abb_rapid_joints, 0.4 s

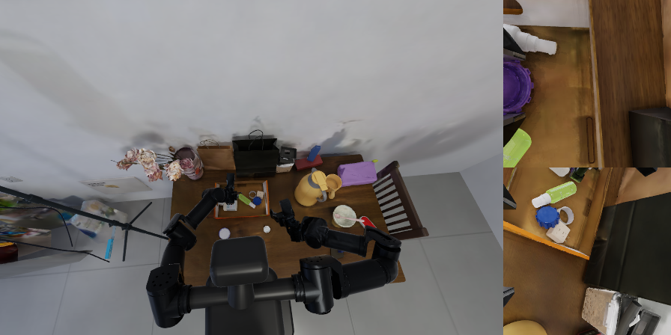R joints -18 -76 63 -138 -79 13 -50, 335 -201 187, 67 17 -72, 24 -97 0, 79. L joints -41 12 -56 -60 91 50 58, 477 71 33, 25 6 -96, -8 -99 -9, 55. Camera 79 -47 1308, 42 -2 -91, -9 -100 -2
T_ROB_R: MoveAbsJ [-17.9,-75.9,63.5,-137.7,-79.1,12.7,-49.6], vmax, fine, tool0;
T_ROB_R: g_MoveTo 78.7;
T_ROB_L: MoveAbsJ [-41.1,12.3,-55.9,-59.8,91.3,50.2,58.0], vmax, fine, tool0;
T_ROB_L: g_MoveTo 55.5;

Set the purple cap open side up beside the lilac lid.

T_ROB_L: MoveAbsJ [-41.0,12.6,-55.7,-60.5,91.9,50.5,58.8], vmax, fine, tool0;
T_ROB_L: g_MoveTo 49.2;
